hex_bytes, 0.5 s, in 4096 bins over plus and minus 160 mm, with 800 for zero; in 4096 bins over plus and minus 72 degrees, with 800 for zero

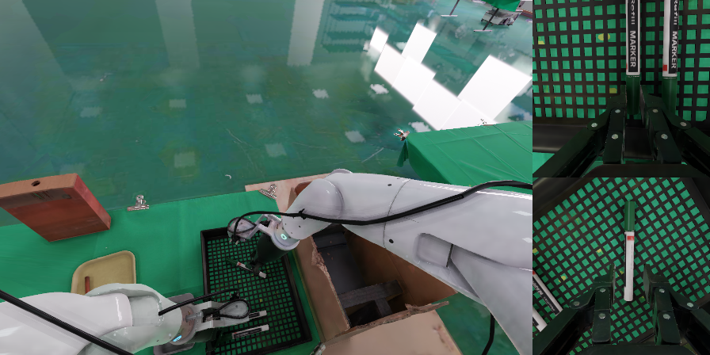R 8 690 269, -29 95 11, 38 1 93, 29. L -63 758 123, 26 95 16, 21 10 -97, 14. Camera 778, 6 75 65, 100 -7 0

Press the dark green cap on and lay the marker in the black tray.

7D08188937F27F47E7B0C8007F87FA800800800FFF
